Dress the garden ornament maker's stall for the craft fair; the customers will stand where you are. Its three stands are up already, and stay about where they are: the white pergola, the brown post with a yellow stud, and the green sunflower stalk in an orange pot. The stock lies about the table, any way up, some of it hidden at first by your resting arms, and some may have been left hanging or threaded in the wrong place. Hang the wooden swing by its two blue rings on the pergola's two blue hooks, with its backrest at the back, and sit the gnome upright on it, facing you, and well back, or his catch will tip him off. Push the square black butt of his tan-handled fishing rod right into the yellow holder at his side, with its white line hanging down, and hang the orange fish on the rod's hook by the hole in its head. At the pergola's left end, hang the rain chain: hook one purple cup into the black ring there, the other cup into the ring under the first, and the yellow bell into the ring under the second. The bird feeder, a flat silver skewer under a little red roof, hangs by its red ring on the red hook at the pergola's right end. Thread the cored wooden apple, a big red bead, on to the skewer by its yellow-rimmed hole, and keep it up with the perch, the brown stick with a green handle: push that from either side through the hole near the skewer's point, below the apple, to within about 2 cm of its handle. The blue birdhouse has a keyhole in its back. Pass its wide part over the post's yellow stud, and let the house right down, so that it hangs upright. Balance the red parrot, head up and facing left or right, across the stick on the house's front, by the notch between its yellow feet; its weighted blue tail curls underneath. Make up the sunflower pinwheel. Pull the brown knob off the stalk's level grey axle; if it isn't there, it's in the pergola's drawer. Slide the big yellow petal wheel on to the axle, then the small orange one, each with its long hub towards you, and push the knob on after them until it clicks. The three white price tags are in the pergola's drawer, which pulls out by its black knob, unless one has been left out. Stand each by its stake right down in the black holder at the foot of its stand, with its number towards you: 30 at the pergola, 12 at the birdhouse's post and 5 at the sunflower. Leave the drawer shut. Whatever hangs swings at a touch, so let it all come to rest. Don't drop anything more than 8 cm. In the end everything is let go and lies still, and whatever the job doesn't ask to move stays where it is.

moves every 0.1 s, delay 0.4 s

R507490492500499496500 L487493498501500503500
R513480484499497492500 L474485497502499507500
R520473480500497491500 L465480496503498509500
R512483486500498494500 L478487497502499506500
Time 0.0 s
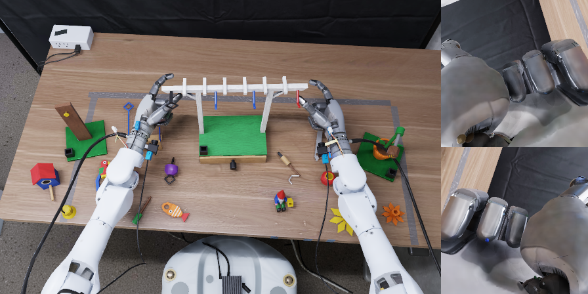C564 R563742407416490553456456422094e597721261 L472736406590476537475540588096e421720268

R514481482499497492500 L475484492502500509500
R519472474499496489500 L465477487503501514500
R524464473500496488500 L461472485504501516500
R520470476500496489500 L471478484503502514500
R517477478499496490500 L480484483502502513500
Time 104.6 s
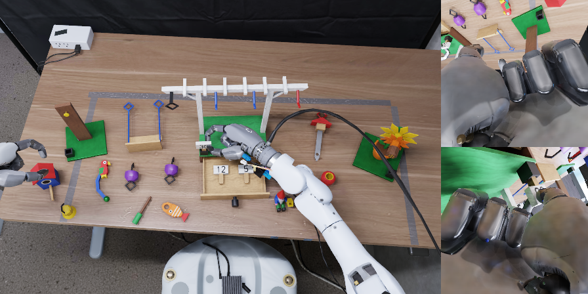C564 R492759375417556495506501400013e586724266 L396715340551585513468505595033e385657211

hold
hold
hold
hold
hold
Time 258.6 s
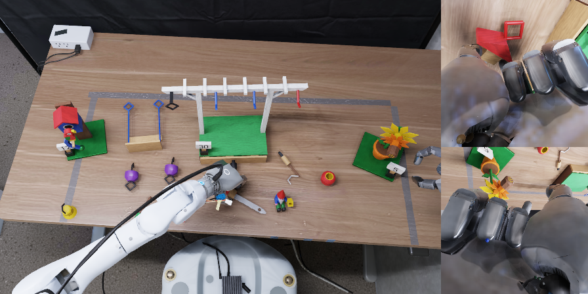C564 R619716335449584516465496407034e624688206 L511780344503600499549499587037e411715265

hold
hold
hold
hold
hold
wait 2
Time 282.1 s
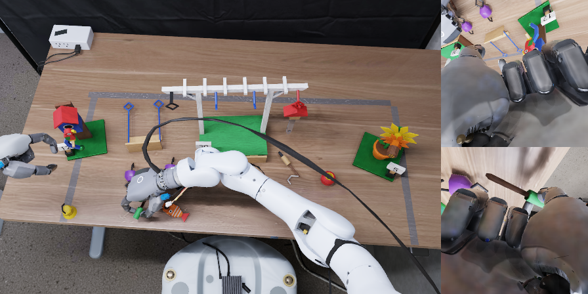C564 R444771328483595475587502451012e563711292 L403714343546589502482508598030e391692225

R523484501509508503491 L518498514495510503500
R526481503511509503491 L520502516493511498500e490465535
R524485500508508503491 L517503515494509498500e493468532
R524484500508508503491 L514510511495504494500
R527482503510509504491 L518515509496501488500
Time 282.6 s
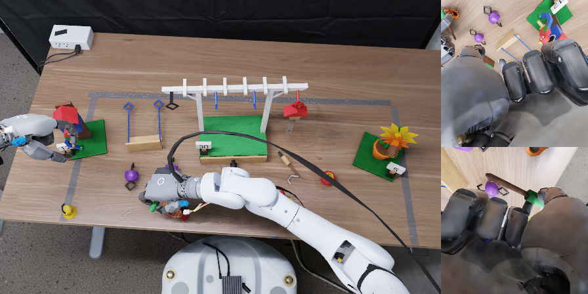C564 R457762329477597496578516440012e581719279 L413711348534593485501516599030e384679237

R523484501509508503491 L514516507497500489500
R524485500509508503491 L515517504497500489500e503518509
R527482502510509503491 L519517504497499486500e505528508
R524487502508508502491 L519513505499499486500
R523486501508508503491 L519512504499498487500
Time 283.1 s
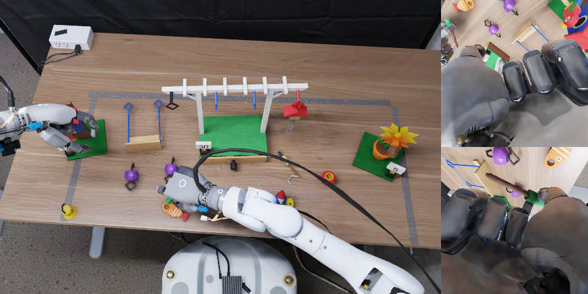C564 R471753332475595519566532432012e595720264 L423714354545585474513523597030e382672249

R527483502510509503491 L521513502498498485500
R524487501508507502491 L519515500498498487500e509528501
R523487500508507502491 L519515500498498488500e510529499
R528483504511509503491 L523512501498497485500
R524487501508508503491 L520511500498498487500
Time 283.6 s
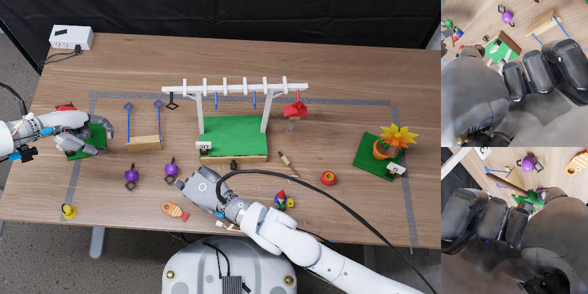C564 R484744334476588540554547430012e604719252 L432720355564571472517523596030e384681251

R524489500508508502491 L520514498497497487500
R527484503510509503491 L523512498497496485500
R523488502508508502491 L520513496497497488500
R524489502508508502491 L521514494496497488500
R527484503510509503491e507493483 L522513495496496486500
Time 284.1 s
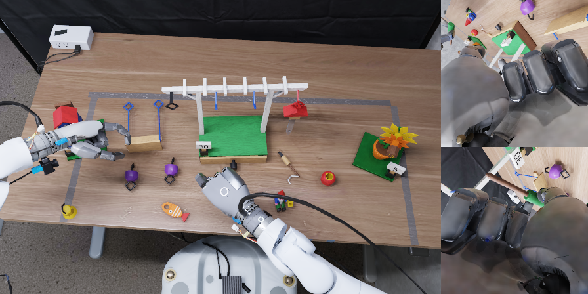C564 R495737336479580556543559432012e610715241 L441726355578556472518523596030e388692250

R524488502508508502491 L521513494496497487500
R510497498503503501491 L523514493495497486500
R501502498 L526514493495495483500
L530517489493495481500
L531517487493494481500
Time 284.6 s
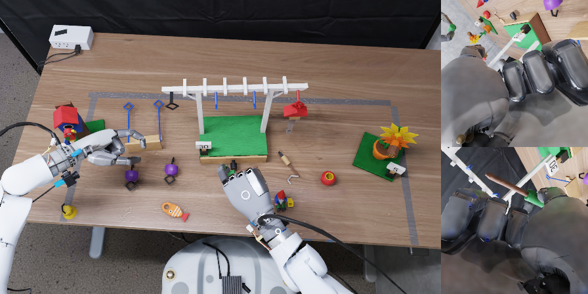C564 R509727339487567573529573439012e613712232 L452731353591533475518525595030e395702246

L530515488492494482500
L530513486492494481500
L529512486492494482500
L528512485491494482500
L527510485491494482500
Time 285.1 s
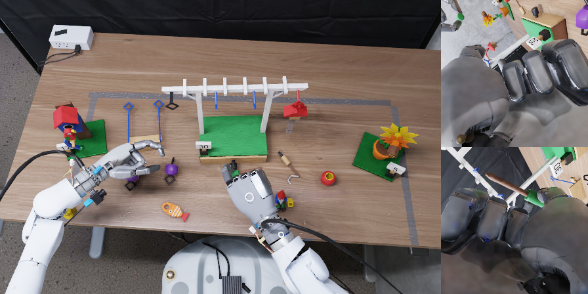C564 R510728338487566574529574439012e614712231 L464736349598502482516529594030e404712239

L527510484491494482500
L526509484490493482500
L524509484490493483500
L523508484489493483500
L523507484489493483500
